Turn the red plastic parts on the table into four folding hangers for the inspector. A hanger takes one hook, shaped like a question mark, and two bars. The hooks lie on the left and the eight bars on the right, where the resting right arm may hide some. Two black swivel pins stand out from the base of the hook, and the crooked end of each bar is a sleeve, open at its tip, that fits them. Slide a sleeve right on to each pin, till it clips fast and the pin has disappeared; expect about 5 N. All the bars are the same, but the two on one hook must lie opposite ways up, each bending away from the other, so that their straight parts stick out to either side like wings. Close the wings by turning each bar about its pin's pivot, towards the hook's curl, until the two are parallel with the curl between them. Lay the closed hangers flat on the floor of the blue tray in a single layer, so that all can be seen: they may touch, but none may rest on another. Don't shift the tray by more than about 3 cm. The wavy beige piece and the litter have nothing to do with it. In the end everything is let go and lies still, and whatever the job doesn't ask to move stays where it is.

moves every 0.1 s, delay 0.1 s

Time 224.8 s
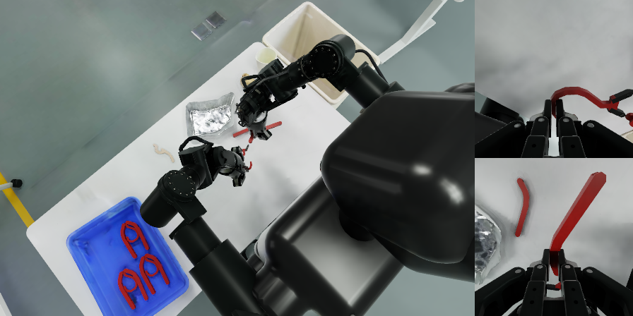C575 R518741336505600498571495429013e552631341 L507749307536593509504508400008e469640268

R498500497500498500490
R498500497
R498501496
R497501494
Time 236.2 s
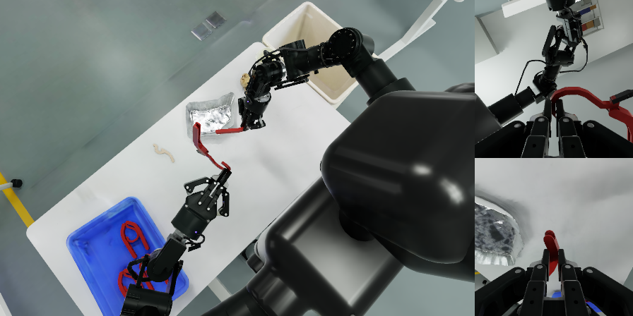C575 R508739342475593473549488414013e566640352 L497676291558494581577538448008e456647186

R484470484489513498490
R483470484488514499490
R483471485488514500490
R484472486487513499490
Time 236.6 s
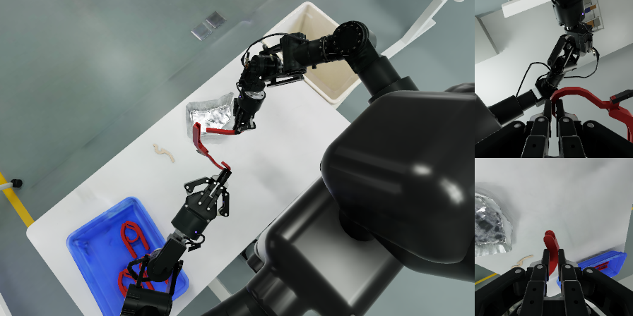C575 R501727334470588462529471409013e566635352 L497676291558494581577538448008e456647186

R483472486487513499490
R482472487487513500490
R483472487486513500490
R484473487486512500490e508505504
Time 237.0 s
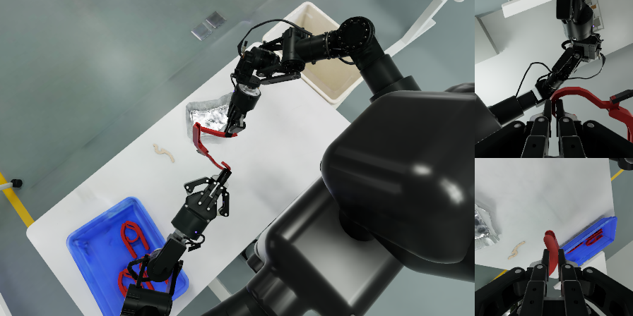C575 R494715328463579452511452413013e568634353 L497676291558494581577538448008e456647186

R485474487486511500490e508507504
R485475487484512500490
R485475488484511500490
R486476489485510500490
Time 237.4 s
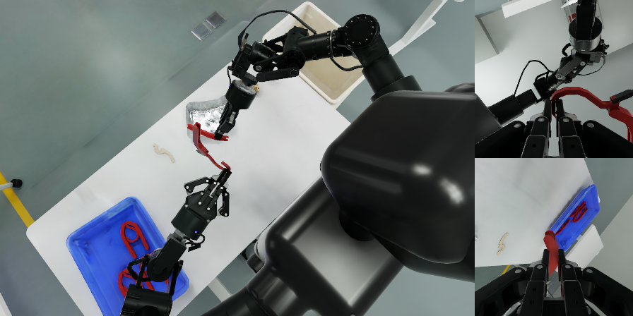C575 R486702322453565441496431428013e570636354 L497676291558494581577538448008e456647186

R486477490485510499490
R486477489484510499490
R486477489483509499490
R487478490483508499490
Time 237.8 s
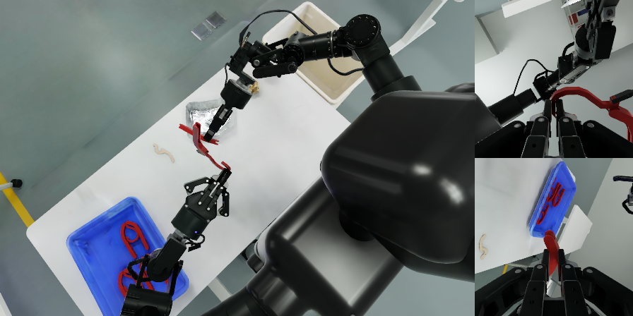C575 R480693318445553435486418445013e571637354 L497676291558494581577538448008e456647186

R487480491483507499490
R488480491483507499490
R489482491483507498490
R489482491483506498490
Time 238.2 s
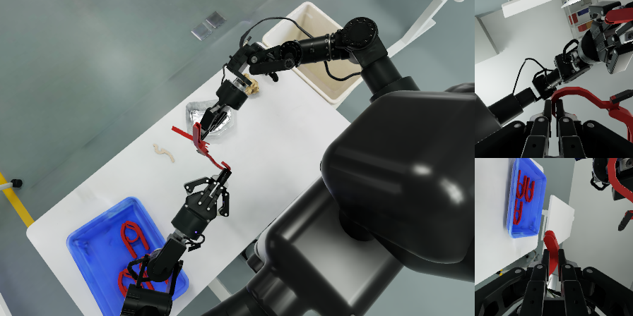C575 R474683315437534430479406474013e570640354 L497676291558494581577538448008e456647186

R490483492482505497490
R491484493482505497490
R492486493482504497490
R493487493482503496490
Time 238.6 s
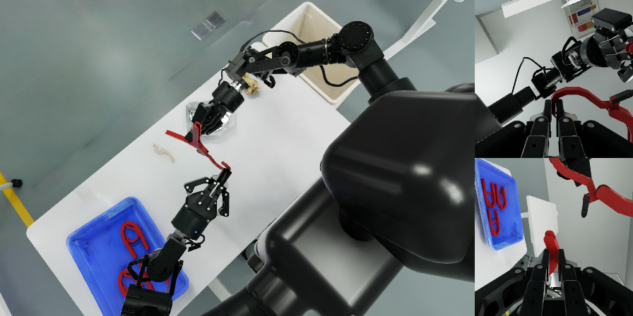C575 R471677312433519428474403498013e569642354 L497676291558494581577538448008e456647186

R494489494483503495490
R495489494483502495490
R497492495485501495490
R499495496488501495490
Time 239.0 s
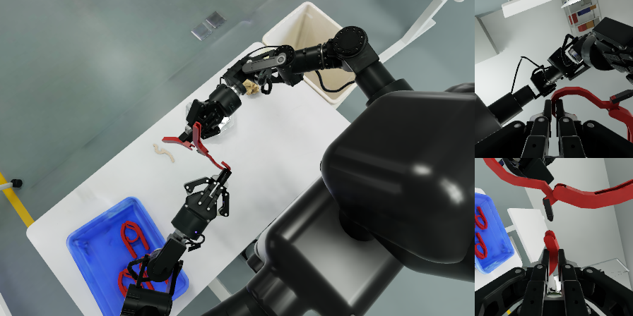C575 R468672310431503428468409527013e567644353 L497676291558494581577538448008e456647186

R502498497493501497490
R504499496496500498490
R502500500
hold
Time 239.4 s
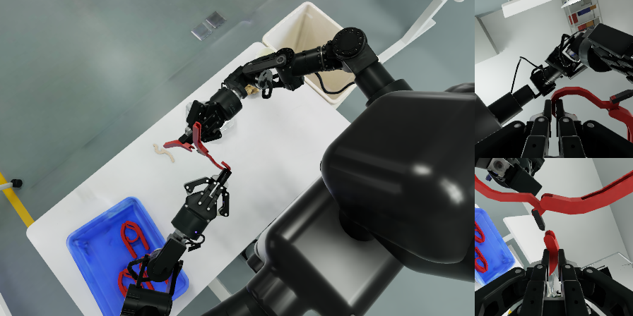C575 R469671308431500428465413534013e567645353 L497676291558494581577538448008e456647186

hold
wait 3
R501500500502499500490
R502500500504498499490
R503499499504497499490
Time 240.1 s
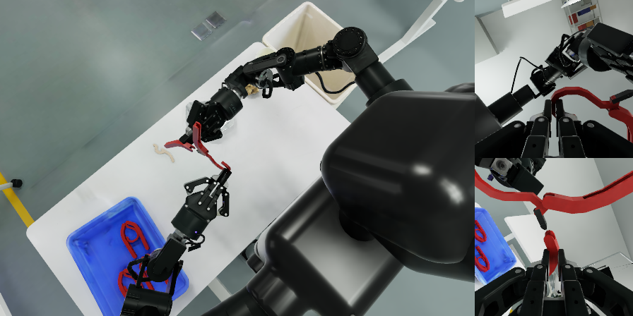C575 R469671309431501427464413532013e567644353 L497676291558494581577538448008e456647186

R503498499504497499490
R503498498503498499490
R504497497
R505499497e508506504
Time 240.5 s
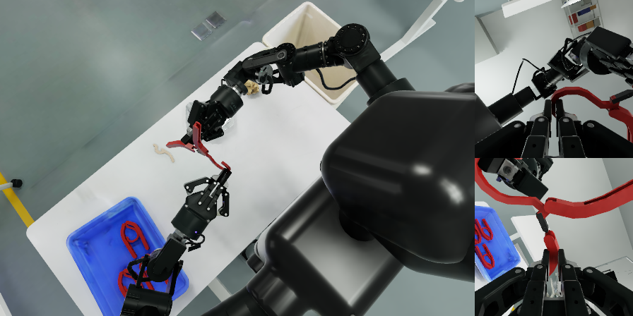C575 R471671308434506425462412527013e568642353 L497676291558494581577538448008e456647186

R505499498e509508504
R505499498
R505499498
R505498497
